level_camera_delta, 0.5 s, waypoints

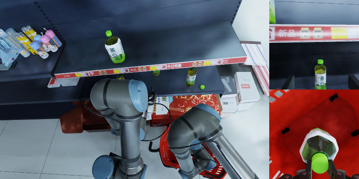R 174 1311 194, 0 100 0, 65 0 -76, 29. L -87 768 502, 18 -1 98, 98 -2 -18, 87. Camera 674, -17 83 53, 98 19 0

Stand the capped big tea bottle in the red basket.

R516541475500494500471 L500500500500500500501
